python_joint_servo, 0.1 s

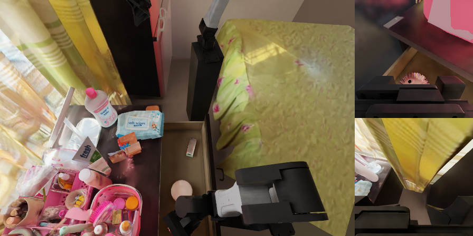R joints 0 73 72 -42 0 0, 335 -382 229, 73 1 -69, 1 -100 0, 74. L joints -9 111 25 36 -21 -25, 315 379 -85, 64 26 -72, 39 -92 2, 35. Camera 323 366 714, -10 -46 -88, -98 21 0
right.servo_j([0.005, 1.270, 1.255, -0.740, -0.008, -0.005])
right.gripper.move(0.074)
left.servo_j([-0.157, 1.937, 0.434, 0.622, -0.363, -0.428])
left.gripper.move(0.035)

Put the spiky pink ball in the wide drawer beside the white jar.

left.servo_j([-0.148, 1.963, 0.406, 0.713, -0.353, -0.425])
left.gripper.move(0.025)
